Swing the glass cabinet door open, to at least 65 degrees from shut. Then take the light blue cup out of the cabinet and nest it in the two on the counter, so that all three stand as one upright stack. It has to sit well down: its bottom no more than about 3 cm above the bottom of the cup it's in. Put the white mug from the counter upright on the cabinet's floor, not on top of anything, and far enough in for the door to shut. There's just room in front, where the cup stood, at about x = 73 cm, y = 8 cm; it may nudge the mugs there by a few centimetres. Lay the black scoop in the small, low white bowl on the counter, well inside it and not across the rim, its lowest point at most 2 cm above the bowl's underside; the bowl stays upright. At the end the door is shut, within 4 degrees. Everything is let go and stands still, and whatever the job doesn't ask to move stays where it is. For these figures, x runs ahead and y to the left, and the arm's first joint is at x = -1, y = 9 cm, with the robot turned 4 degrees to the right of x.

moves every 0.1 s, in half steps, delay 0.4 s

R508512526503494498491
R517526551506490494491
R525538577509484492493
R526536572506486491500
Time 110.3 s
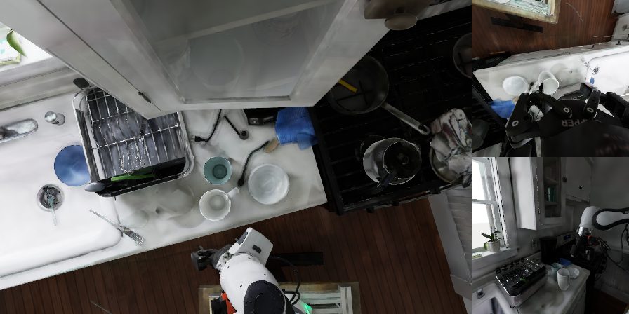C586 R486721210474596508404475487089e552656094

R529540579506484491492
R531538587507484488492
R533536598509482489491
R528526582506486491500
R528528587506484491491
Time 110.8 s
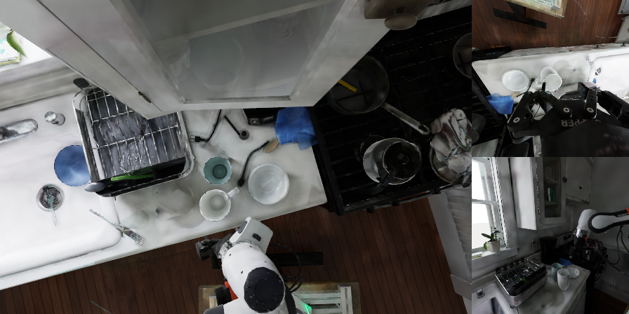C586 R488725217476596510405478480080e550654099

R529528591507482488491
R533532601508480487492
R527526585508484490500
R528528589508484490492
R530530593509484489492
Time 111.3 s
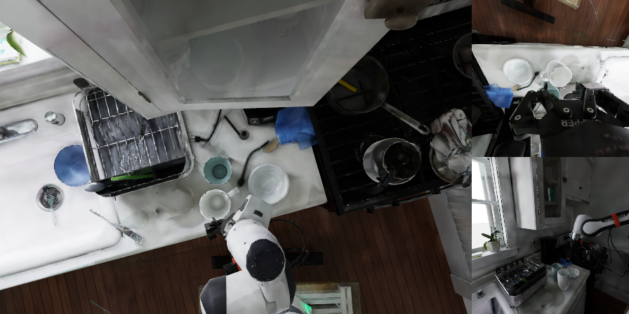C586 R492732229479597512406483471068e547650110

R533534601508482487492
R527528585508484490500
R530530588508484490491
R531532594508482490491
R534534602508480487493
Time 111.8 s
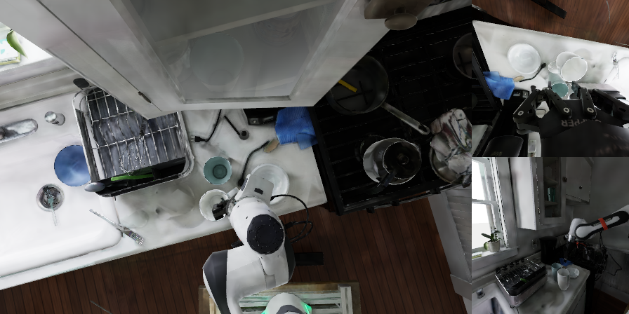C586 R496738242483597515408490461054e544647121

R528528587508484490500
R526532591508486490491
R524536594508484490491
R526542601509484489491
R521534587508486490500
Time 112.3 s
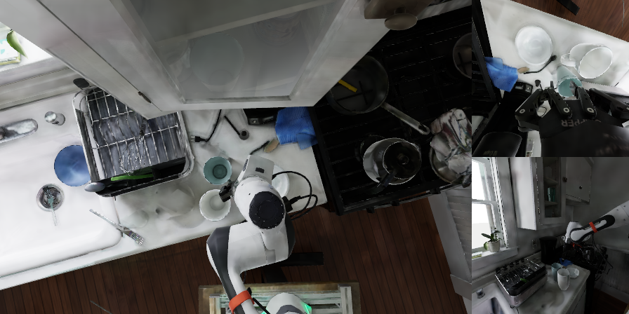C586 R500745255486597518412496452045e541646133

R517542587506488491496
R509546590506488491500
R506552597508488490495
R507544584507490493500
R502550583507492493500
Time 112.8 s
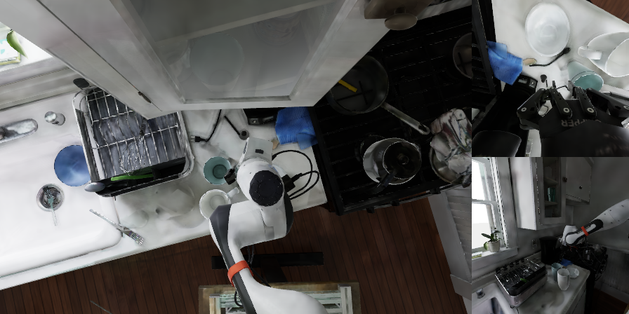C586 R503752267489597521416502445036e538647146

R496554584506494494500
R492556587506496494500
R492548575506496494500
R490546572506496494500
R490538564505498497500
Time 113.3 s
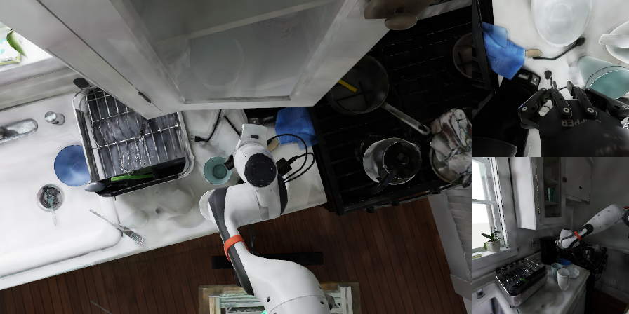C586 R503761278491597524419507442032e535651158

R488532558505498497500
R488526554
R488522547
R490518543
R492514539
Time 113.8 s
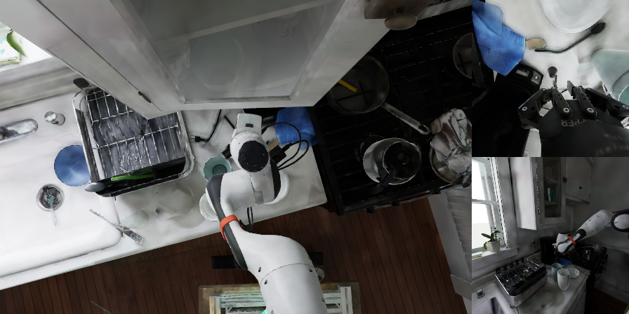C586 R501771287492597525420509440032e532655169

R493512536
R494512535
R494512535505500497500
R494510530505500497500
R496506527
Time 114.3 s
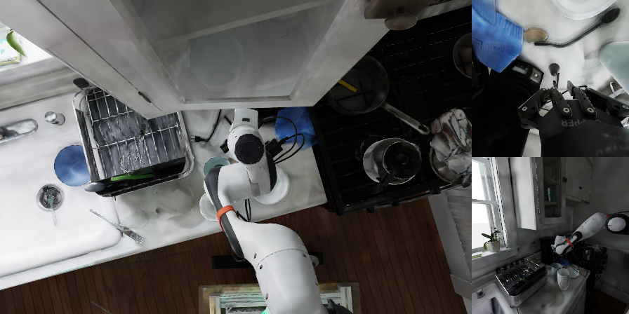C586 R499775292493597525421510440032e531659175

R498502523
R500498522
R502496521
R502496521
R501498516
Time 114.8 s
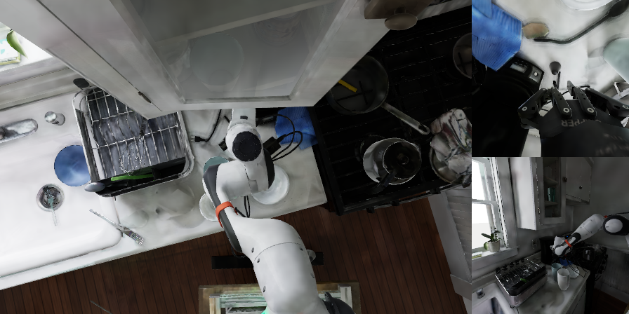C586 R498777294493596526421510439032e530660177

R502502513
R503502508
R502502503
hold
hold
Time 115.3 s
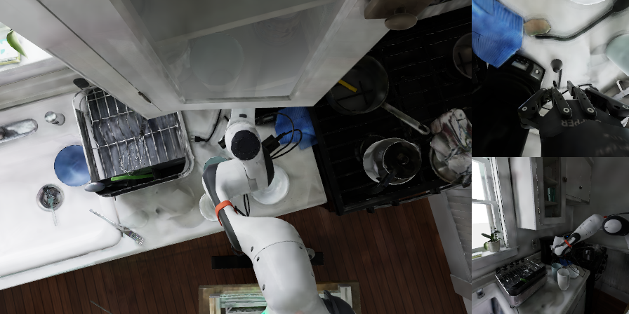C586 R498776296494596527421512440032e530661178

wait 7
R497522502504498499493
R496540505509496499493
R493556504512496499494
R496562501509496499500
R497554499509496499500
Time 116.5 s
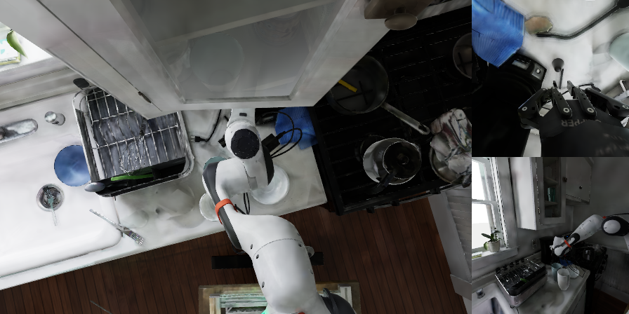C586 R498777297494596528421512440031e529662179

R498542501
R501532502
R500526500
R500524500
R501524502
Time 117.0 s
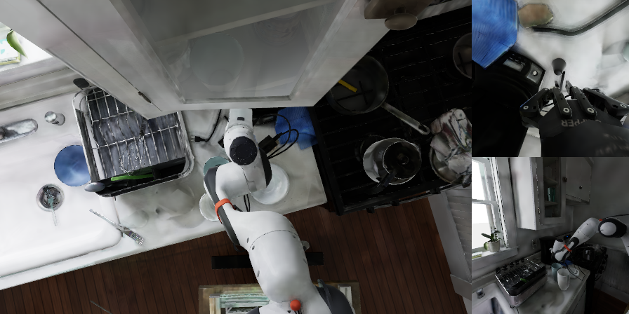C586 R497785298494594533423517439024e528664182

R501524502
R501522502
R501516504
R501512502
R501512502
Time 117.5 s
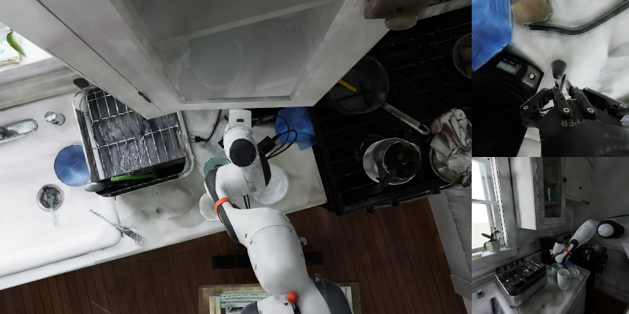C586 R497789299494594534423517438024e527666184

R501512502
R501512502
R501512502
R501512502
R500512500
R502512499
R502512499
R502512499
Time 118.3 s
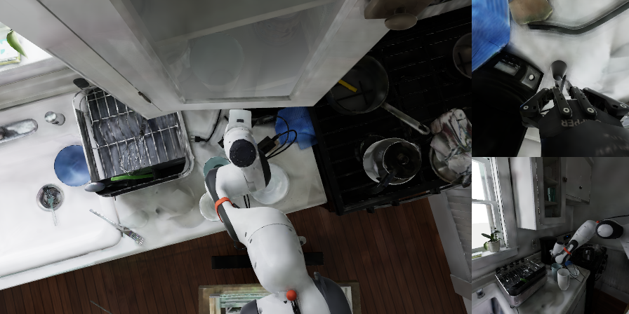C586 R497790299493593535423518439024e527667184

R502512499
R502512499
R502512499497500499476
R502512499497500499476
R502512499497500499478
R502512499497500499487
R503510498497500499493
R503510498497500499493
R503510498497500499493
R503510498
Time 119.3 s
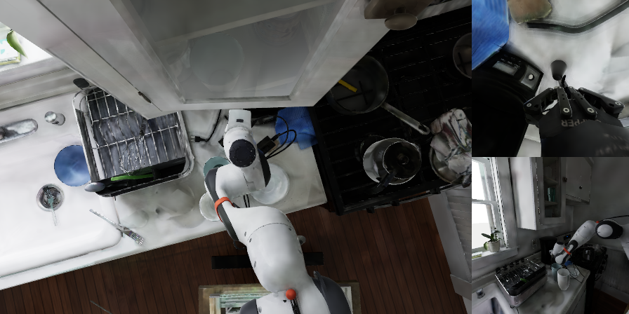C586 R496790299493593535423518439007e527667184

R503510498
R503510498
R503510498
R513468487
R523426477497498499494
R539412457497482499493
R552402437497466499494
R557412416497454499494
R556428403497448502494
R550442398497446502494
R547450397497444502494
R545452398498442501494
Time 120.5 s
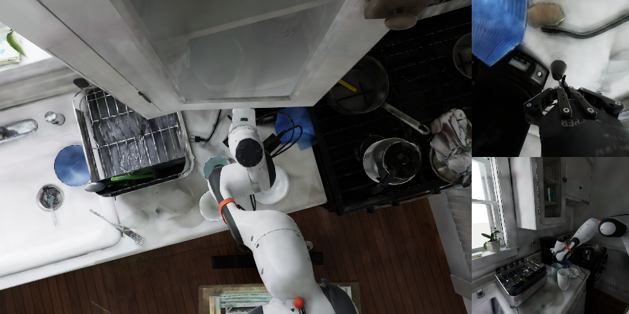C586 R501784298492593535428519433007e530663181

R545452401498442501494
R539452393502446506494
R534454384503450512494
R524460395505460511494
R517464391507466517494
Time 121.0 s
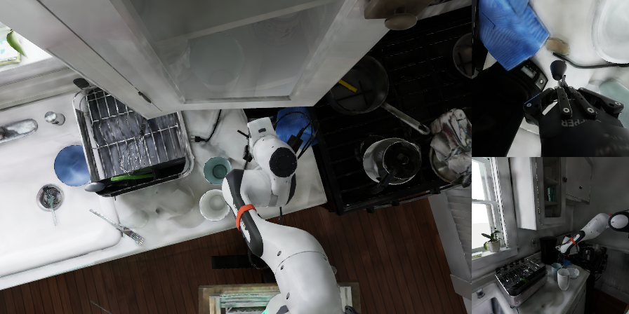C586 R511778286481594529453517414007e538656171

R509466386507472522494
R504470387508476526494
R503470407508482519494
R503470417509484518494
R499470426508486516494
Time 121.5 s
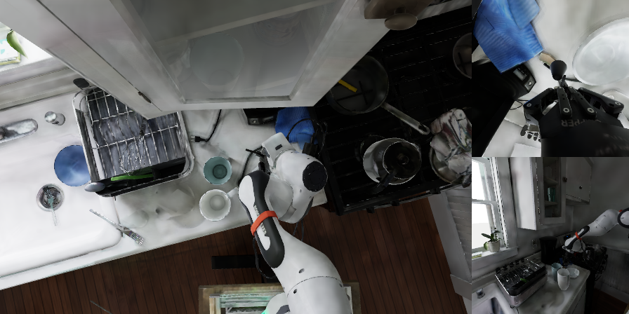C586 R518776273468592524474515405007e540651161

R498470432508488519494
R500470438508490516494
R500470445507492514494
R497472452509492513494
R495472456509494513494
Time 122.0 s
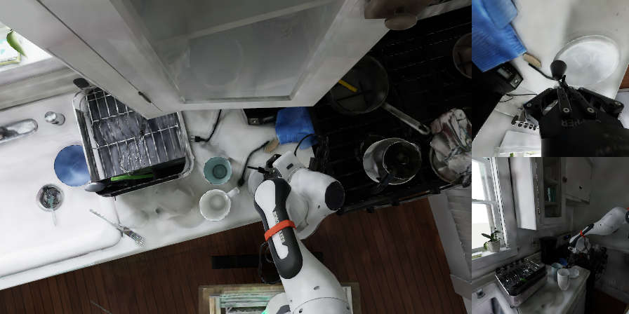C586 R519775260456587522480514403007e540649153

R496472457509494513494
R497472459508494512494
R497472463508494512494
R495470470508494509494
R493470476508496509494
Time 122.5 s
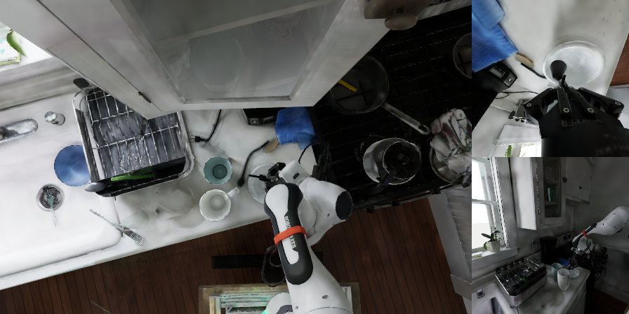C586 R520775254451584521482514403007e540648149

R493472478507496507494
R492472481507496507494
R493472483507496507494
R493472483507496507494
R497474485508498504494
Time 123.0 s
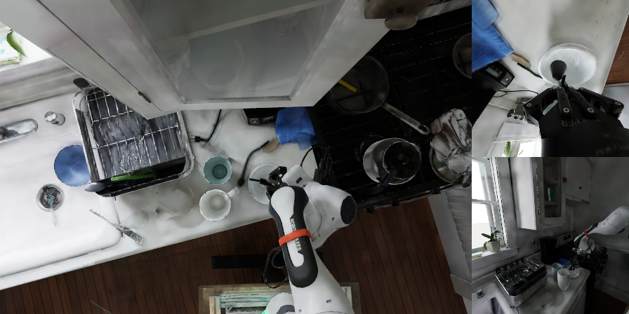C586 R520775251448583521483514402007e540648147

R498480489506498501494
R497488492
R495496496
R497502499
R499506503
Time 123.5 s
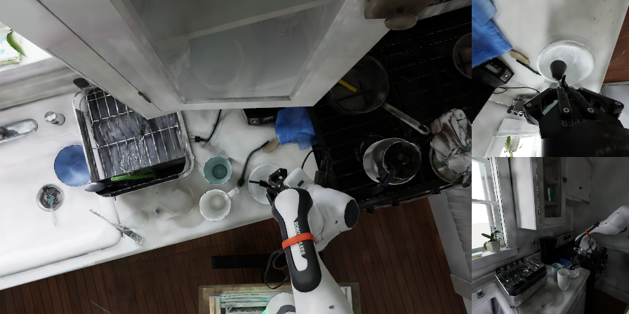C586 R520773250445581522484515403007e540647145

R501506504
R502504506
R501504504
R501504504
R499504506
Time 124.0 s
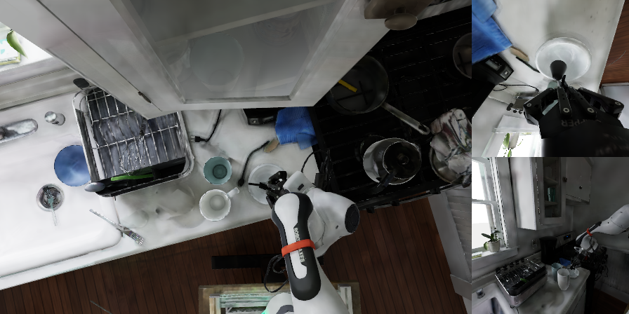C586 R519771248445581523484517403007e539647142

R499504506
R500504507
R502502506
R500500507
R502500506
R502498506
R502500503
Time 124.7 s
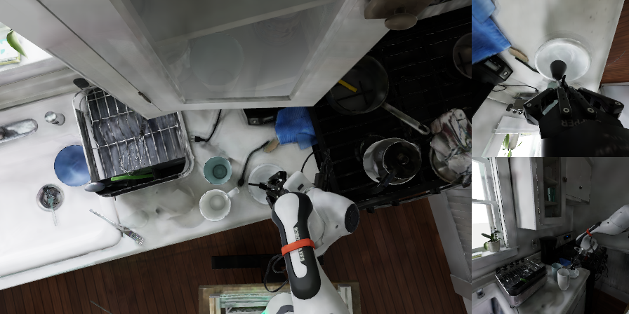C586 R519772248445581522484516403007e539647142

hold
hold
hold
R502518499
R501532497
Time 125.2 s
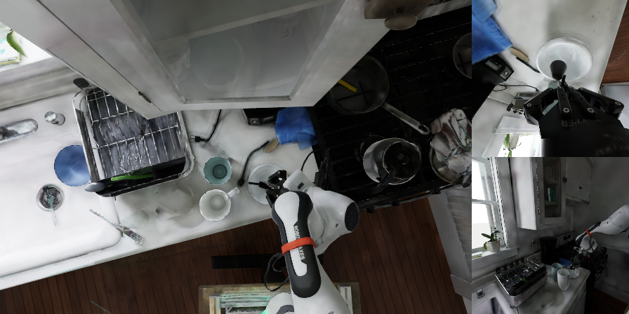C586 R519772249445581522484516403007e539647143

R499542496
R496544493
R494538494
R492530496
R492524496
R492520498
